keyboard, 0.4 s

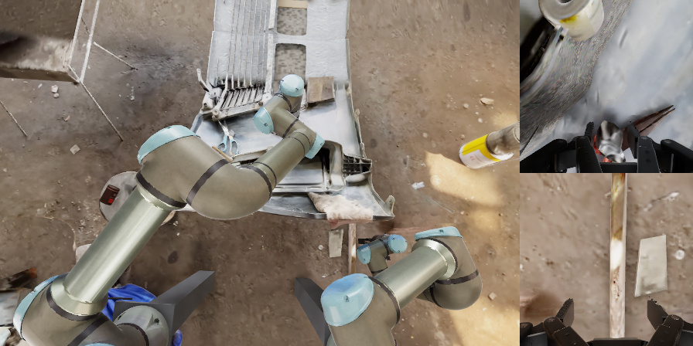R 576 1505 -48, 0 100 -1, -100 0 7, 87. L 106 1083 386, 2 98 -18, -67 15 72, 43. Camera 1715, 0 98 21, 100 0 0

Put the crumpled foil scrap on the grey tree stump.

L> f3 s1 x1
